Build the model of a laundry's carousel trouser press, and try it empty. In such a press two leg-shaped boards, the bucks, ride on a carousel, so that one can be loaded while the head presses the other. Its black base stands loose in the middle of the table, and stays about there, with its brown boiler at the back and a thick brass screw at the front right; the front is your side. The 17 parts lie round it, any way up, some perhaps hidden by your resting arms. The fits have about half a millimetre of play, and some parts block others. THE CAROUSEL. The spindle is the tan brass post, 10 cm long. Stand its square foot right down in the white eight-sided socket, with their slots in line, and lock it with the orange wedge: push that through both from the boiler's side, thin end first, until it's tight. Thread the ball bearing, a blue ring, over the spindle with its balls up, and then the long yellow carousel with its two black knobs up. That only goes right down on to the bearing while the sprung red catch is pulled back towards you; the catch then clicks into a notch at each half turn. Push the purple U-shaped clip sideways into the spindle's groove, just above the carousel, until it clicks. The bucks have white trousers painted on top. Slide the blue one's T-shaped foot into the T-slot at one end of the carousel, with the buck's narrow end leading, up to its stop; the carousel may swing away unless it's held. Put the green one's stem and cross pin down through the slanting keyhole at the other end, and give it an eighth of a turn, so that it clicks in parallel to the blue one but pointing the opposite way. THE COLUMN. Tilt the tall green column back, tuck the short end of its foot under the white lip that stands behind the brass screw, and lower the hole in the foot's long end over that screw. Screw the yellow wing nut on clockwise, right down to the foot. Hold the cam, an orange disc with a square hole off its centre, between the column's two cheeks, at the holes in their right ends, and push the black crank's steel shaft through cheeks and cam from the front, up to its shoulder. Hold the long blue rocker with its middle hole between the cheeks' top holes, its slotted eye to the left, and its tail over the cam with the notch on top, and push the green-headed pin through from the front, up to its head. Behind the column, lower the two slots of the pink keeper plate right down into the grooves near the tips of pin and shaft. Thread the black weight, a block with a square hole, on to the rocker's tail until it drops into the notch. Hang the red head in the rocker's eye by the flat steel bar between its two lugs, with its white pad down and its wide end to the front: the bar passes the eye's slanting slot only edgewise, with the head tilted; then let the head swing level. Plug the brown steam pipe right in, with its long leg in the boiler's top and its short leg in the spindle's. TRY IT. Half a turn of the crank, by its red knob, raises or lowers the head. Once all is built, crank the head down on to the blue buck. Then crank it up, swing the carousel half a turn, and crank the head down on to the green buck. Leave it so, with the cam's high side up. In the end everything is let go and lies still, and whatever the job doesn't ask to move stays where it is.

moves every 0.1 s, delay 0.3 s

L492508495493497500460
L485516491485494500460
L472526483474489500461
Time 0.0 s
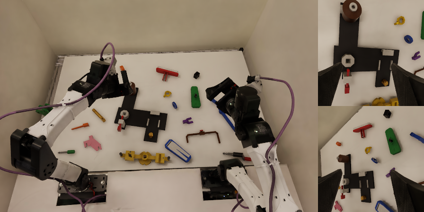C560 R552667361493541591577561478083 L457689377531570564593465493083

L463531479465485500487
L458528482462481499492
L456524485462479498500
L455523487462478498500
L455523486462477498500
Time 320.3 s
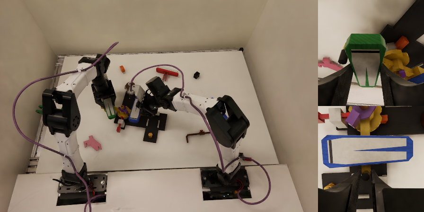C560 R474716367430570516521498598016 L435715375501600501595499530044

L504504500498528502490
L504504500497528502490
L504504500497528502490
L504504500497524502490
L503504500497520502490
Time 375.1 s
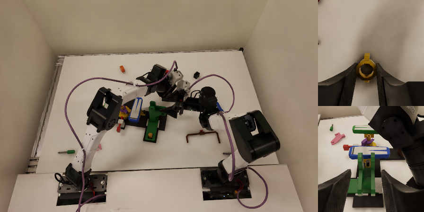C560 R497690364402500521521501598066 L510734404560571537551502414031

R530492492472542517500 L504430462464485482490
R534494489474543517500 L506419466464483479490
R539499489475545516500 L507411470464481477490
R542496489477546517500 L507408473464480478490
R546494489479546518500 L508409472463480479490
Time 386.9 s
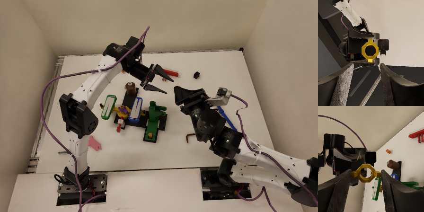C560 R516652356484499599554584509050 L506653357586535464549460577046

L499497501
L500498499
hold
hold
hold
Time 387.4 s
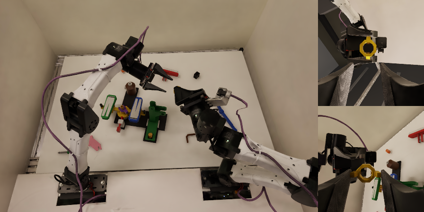C560 R516653356484500599554584509050 L505652358587532463548462579046

hold
R493506498501494495490 L500502500502500500500
R486513495501488489490 L500503500503500501500
R475524490502478480490 L494509503511500503500
R467530484503470473490 L488513506519499505500
R468536484504467469490 L477515511527498507500
R470540483504467468490 L469514515533496508500
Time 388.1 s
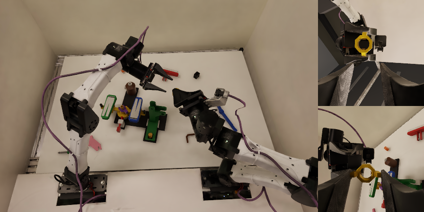C560 R513657355476502597559580513050 L505652358587532463548460578046

R473542485504468468490 L459509515538494509500
R473543485504468468490 L454504513541493510500
R474543487504469469490 L453500512542493509500
R475546488503469468490 L454501514541493509500
R477547488503469468490 L458505514536493510500
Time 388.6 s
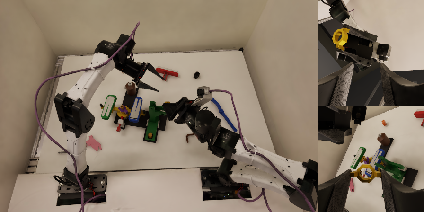C560 R504671351447514584574555538049 L495656363586547478548442565046

R479543488503469469490 L461508514532493510500
R478538489504469471490 L467508512527494509500
R477529490505469473490 L471507509522494508500
R473520494505470476490 L478505507517495506500
R471517496505470477490 L483505505513495506500
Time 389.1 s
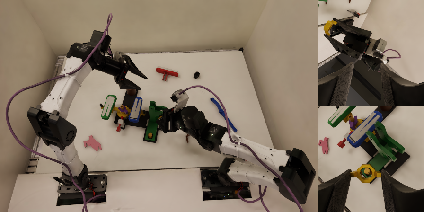C560 R497696346434545560574525562049 L479655364583556504549425544046

R469513499505473481490 L489504506510496505500
R466511499505474485490 L493504506507497504500
R469510499504479489490 L495504506506497504500
R472510500504483493490 L495504506506497504500
R479506500503488496490 L495504506505497504500
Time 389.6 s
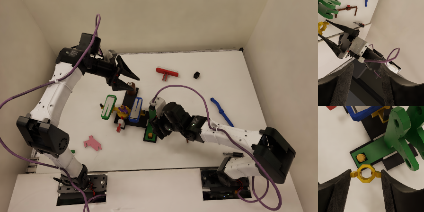C560 R489711344437567540557504582049 L474655364581557512550422537046

R483503501502491498490 L495504505505497503500
R484493503503493502490 L496503504504498503500
R484487504504495504490 L497501503504499502500
R484484504504495505490 L499499502503499501500
R484483505504496505490
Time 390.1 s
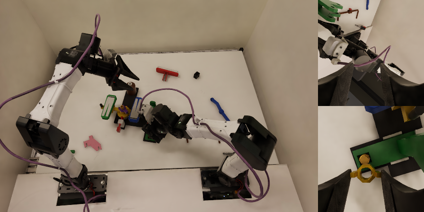C560 R486720343442575531546499589049 L473657365579559515551422536046

R485483505504496505490
R485483505503496505490
R486485504503497505490
R490489503502498503490
R495495501
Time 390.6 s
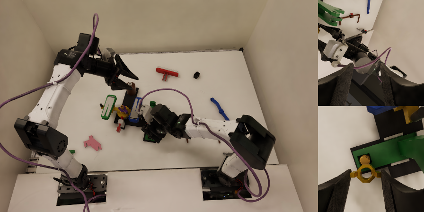C560 R485719343441574531544499590049 L473656365579559518552421534046

R497498501
hold
hold
hold
hold
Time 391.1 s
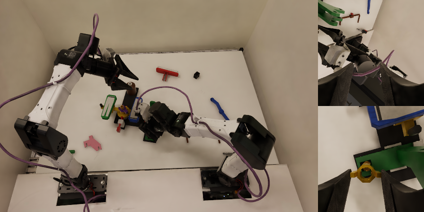C560 R482716344438572531543498590049 L473656365579559518552421534046

hold
R499503501500500502490
R499506501
R499507500499500503490
R501511498
R502515496
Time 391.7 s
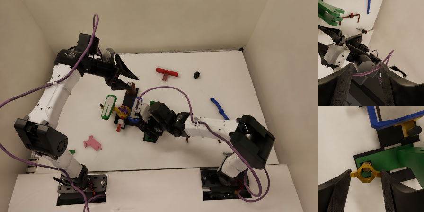C560 R481716344437571531542498591049 L473656365579559518552421534046

R505518495
R508520495497500498490
R509519494497500497490
R509517494497501497490
R510516494498501497490
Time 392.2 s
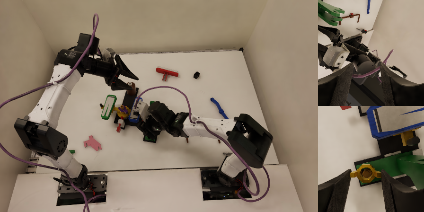C560 R479716345434568531542498591049 L473656365579559518552421534046

R510516494498501497490
R510516494498501497490
R510515494497501497490
R511515494497501497490
R511515494497501497490
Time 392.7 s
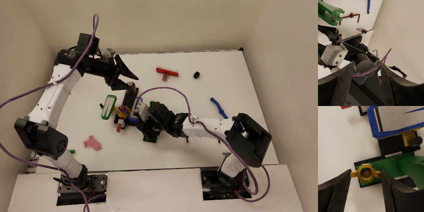C560 R478717345434568531541499591049 L473656365579559518552421534046

R510513495498501497490
R506507497
R502502500
hold
hold
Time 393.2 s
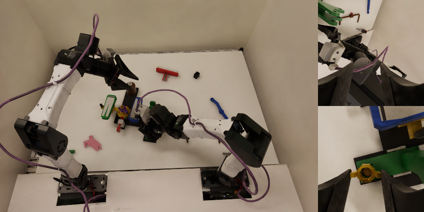C560 R481720343436571530541499591049 L473656365579559518552421534046

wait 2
R500501500
R500502500
R501504501
R502505502499501499490
R502504502
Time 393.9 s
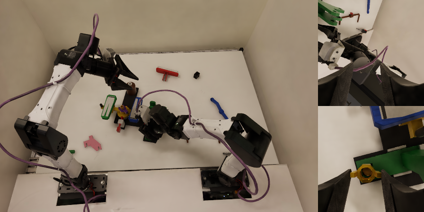C560 R481720343436570530541499591049 L473656365579559517551421534046

R501504502
R500502501
hold
hold
hold
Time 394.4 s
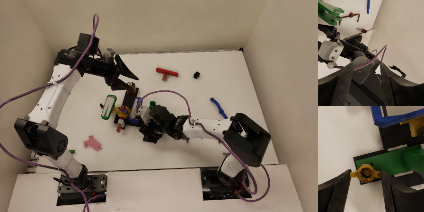C560 R481722343436571530541499591049 L473656365579559517551421534046

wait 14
R500500501
R500502502
R500503502
R500504502
R501504502
R503506500500501499490
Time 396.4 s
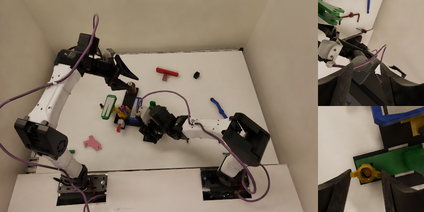C560 R481723343437572529542500591049 L473656365579559517552421534046

R505508499499501498490
R507510498499501497490
R506509497498500497490
R506509497
R506508497
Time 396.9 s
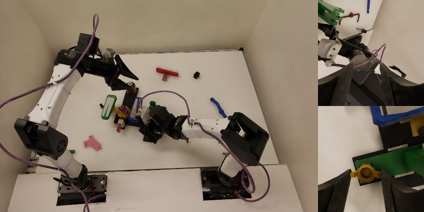C560 R481723343437572530542499591049 L473656365579559517552421534046

R506507497
R506507497
R506507497
R506507497
R506507497
R506507497
R506507497
R506507497
R505506497
R505506497
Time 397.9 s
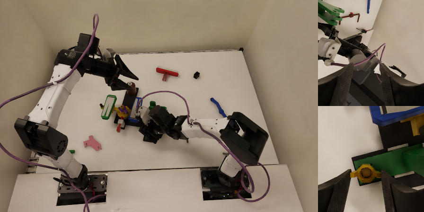C560 R481724344437572529542500591049 L473656365579559517552421534046

R505506497
R505506497
R505506497
R505505497
R505505497
R505504497
R504504497
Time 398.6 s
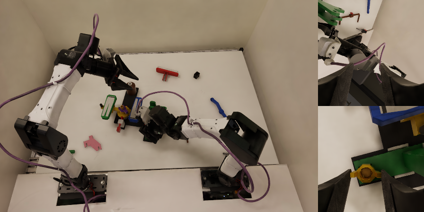C560 R481724344437572529542500591049 L473656365579559517552421534046

R504504497
R504505497499512499490
R504506497499524500490
R505506498500536499490
R507506500500543498490
R508506500499546499490
R508505501498547499490
R508505500497547499490
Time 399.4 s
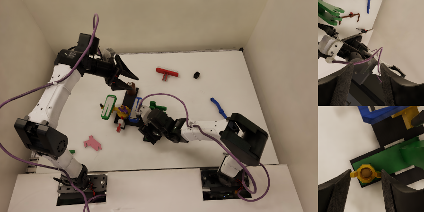C560 R482724344445571545563499578049 L473656365579559517552421534046

R508505499497547499490
R508505498498548500490
R508505497498548500490
R508505497499548500490
R507505496499548501490
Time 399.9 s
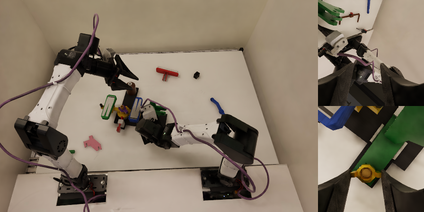C560 R483724345476571566594499535049 L473656365579559517552421534046

R507505496500548502490
R507505494501547502490
R507504495501548502490
R507505495501548502490
R505504495501535503490
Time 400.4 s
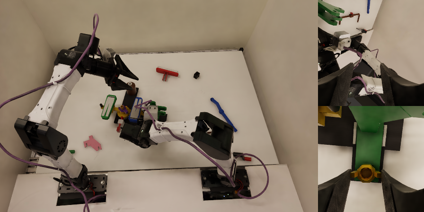C560 R485724345516572567598497480049 L473656365579559517552421534046

R503505494501523503490
R502505494500512504490
R501504495499507502490
R500505495498504500490
R500505496498503500490
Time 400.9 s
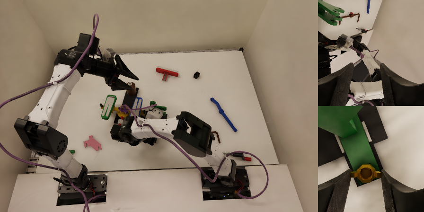C560 R487724345538571559584500445049 L473656365579559517552421534046

R500505496497502499490
R500505496497501499490
R500505496497501499514
R500505496497501499514
R500505496497501499512
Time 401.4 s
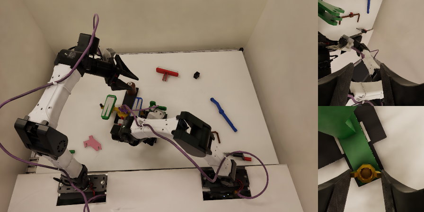C560 R487724344539571559582502443049 L473656365579559517552421534046

R496500499
R495497499
R495497499
R495497499
R495497499
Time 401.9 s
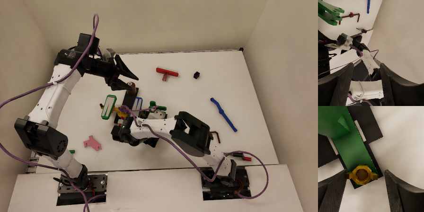C560 R488726344541571557582498442063 L473656365579559517552421534046

R495497499
R496497500
R496497501
R497498502
R497498502
R497499503
R497498503
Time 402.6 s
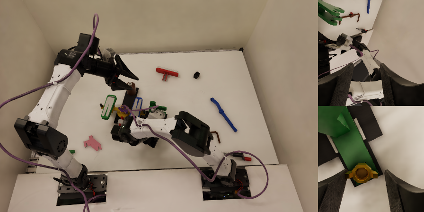C560 R488726343541573555581498442063 L473656365579559517552421534046

R498499503
R497499502
R497499502
R498499502
R498499503
R498499503
R498499503
R498499502
R498499502
R498499502
R499499502
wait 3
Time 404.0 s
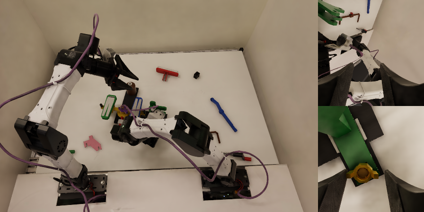C560 R487726343541572556582499442063 L473656365579559517552421534046

R500492503501499499500
R500485505502498499500
R498479504502484499500
R499477501501470498500
R499479501501456497500
R496480503501447499500
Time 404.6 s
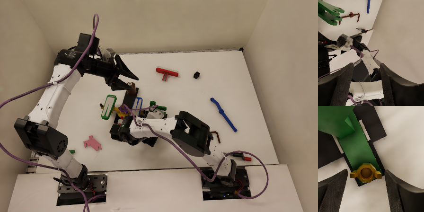C560 R486724345539571558583501444063 L473656365579559517552421534046

R488486504502441499500
R484493504502437499500
R479498502502435499500
R479499501501434499500
R476497500502436501500
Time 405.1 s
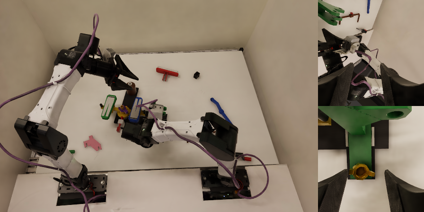C560 R489719345504570571600499495063 L473656365579559517552421534046

R473493498502437503500
R474492496503444504500
R477493494503450505500
R480496493502460505500
R483498492502468506500
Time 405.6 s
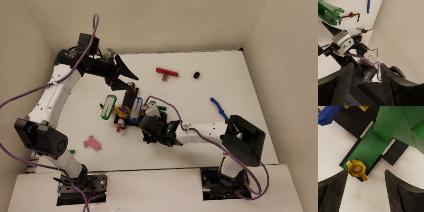C560 R487721346465573558582495556063 L473656365579559517552421534046

R486500493502477506500
R488504493501484506500
R490504495501489506500
R491505496501492506500
R492507497501493505500
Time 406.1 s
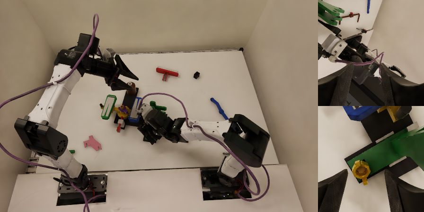C560 R484722345449573545562496579063 L473656365579559517552421534046

R493508497500494504500
R493508497500494504500
R494507497500494504500
R495506497500494504500
R495504497500494504500
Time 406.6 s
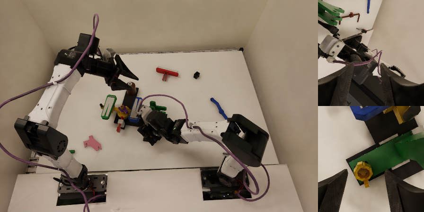C560 R483724345446572544560496580063 L473656365579559517552421534046

R495504497500494503500
R495503496500494503500
R495504496500495503500
R496503497499495503500
R496501499500497503500
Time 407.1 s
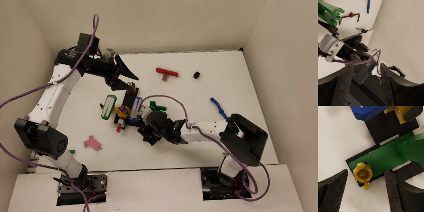C560 R483725345445571544559496580063 L473656365579559517552421534046

R496499500
R497498499
hold
hold
hold
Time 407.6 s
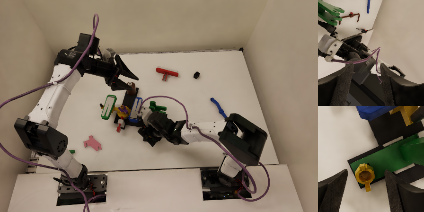C560 R482725344442570542556498583063 L473656365579559517552421534046

hold
R501500499499500499460
R501500500499500499460
R501500500499500499465
R501500500500500499484
R501500499500500499484
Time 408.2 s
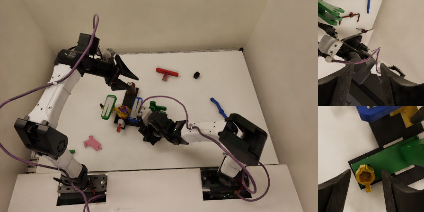C560 R482725344441570541556498583033 L473656365579559517552421534046

R501500500500500499484
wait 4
R504504498499513498490
R507507495497525497490
R508507498497538497490
R509507498497544497490
R510508499496547499490
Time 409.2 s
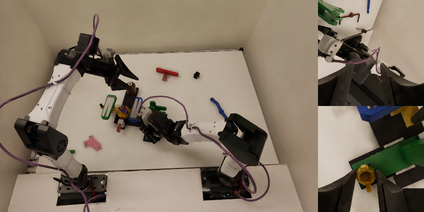C560 R482725344444569545561497579033 L473656365579559517552421534046

R510507498497549500490
R510507497497550501490
R509507496498550502490
R509507496498550502490
R509507495499550503490
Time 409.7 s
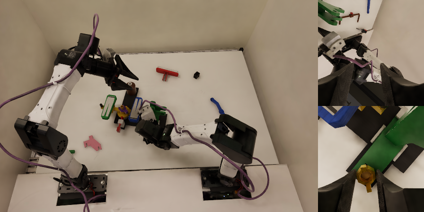C560 R483725346476571566592494539033 L473656365579559517552421534046

R509507494500550504490
R509507494501552506490
R500500500500500500490
R500500500500500500490
R499500500500494501490
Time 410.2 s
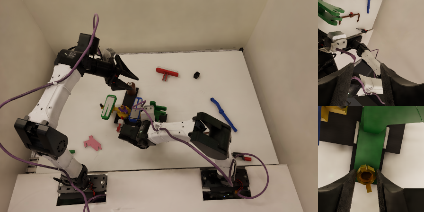C560 R485725346516571569599489488033 L473656365579559517552421534046

R498500500
R498500500
R498500500500500499534
R498500500500500499534
R498500500500500499530
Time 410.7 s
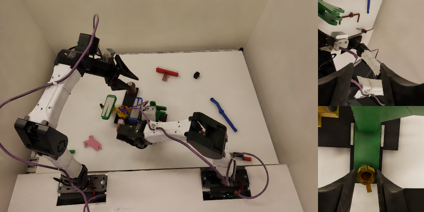C560 R485725346515571569599491488033 L473656365579559517552421534046

hold
hold
hold
hold
hold
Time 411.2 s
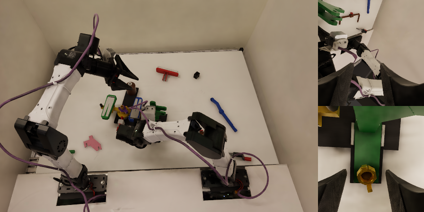C560 R485725346516571569599490488066 L473656365579559517552421534046

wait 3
R500498501501495503500
R500496501501490505500
R500490500501479507500
R498480500501470509500
R491474501501460510500
R485475504501453509500
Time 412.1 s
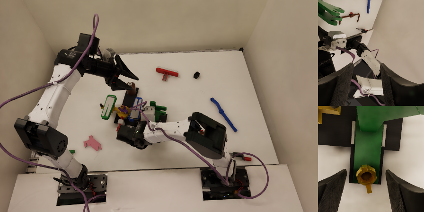C560 R486727345512571569599489495066 L473656365579559517552421534046

R485484505501448506500
R485491504502445504500
R484493501502443504500
R483491498502441505500
R483489497502440507500
